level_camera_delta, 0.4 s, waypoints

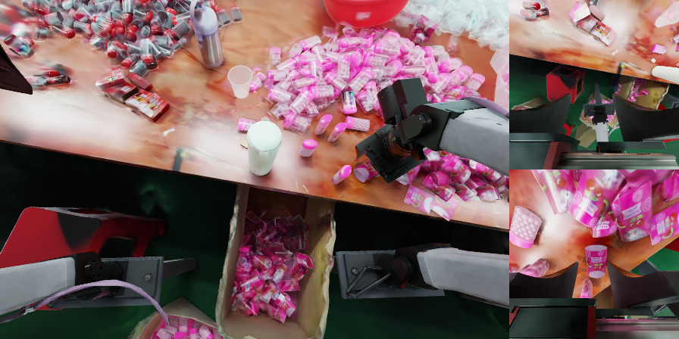R 304 528 205, 29 94 19, 50 1 -86, 61. L -361 248 215, 1 88 48, 100 -1 0, 87. Camera 558, 1 94 34, 100 -1 0

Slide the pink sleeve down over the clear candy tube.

R497510490495498503501 L500500500500500500500
